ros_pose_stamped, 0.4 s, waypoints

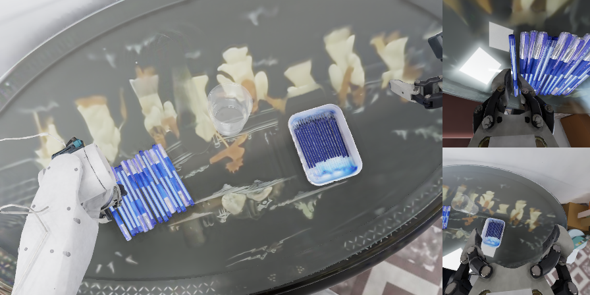R 458 -343 273, 79 22 -57, 28 -96 2, 126. L 394 237 13, 0 0 -100, 31 -95 0, 9. Camera 171 56 1029, 28 -6 -96, -22 -98 0
right_pose: {position: {x: 0.4581, y: -0.3425, z: 0.2727}, orientation: {x: -0.875, y: -0.131, z: -0.462, w: 0.057}}
right_gripper: {position: 0.1262}
left_pose: {position: {x: 0.3942, y: 0.2366, z: 0.0126}, orientation: {x: -0.987, y: -0.158, z: -0.001, w: 0.001}}
left_gripper: {position: 0.0087}

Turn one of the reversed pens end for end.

left_pose: {position: {x: 0.3933, y: 0.2361, z: 0.0145}, orientation: {x: -0.988, y: -0.157, z: 0.000, w: 0.001}}
left_gripper: {position: 0.0000}
